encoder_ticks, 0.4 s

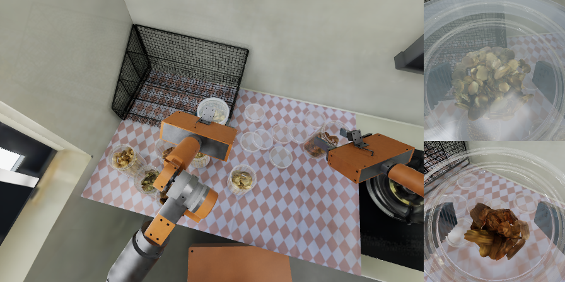R joints 125 -83 -99 -85 20 67 -9, 640 -211 169, 74 25 -63, 33 -95 0, 82. L joints -117 -94 125 -96 1 72 -18, 679 151 221, 71 -27 -65, -36 -93 0, 82. Camera 406 163 704, 39 -2 -92, -2 -100 1
3469,1102,920,1084,2278,2815,1940,82,719,983,3470,959,2065,2866,1843,82

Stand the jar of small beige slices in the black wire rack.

3427,1163,956,1128,2323,2737,1908,77,662,957,3438,1133,2085,2764,1815,77
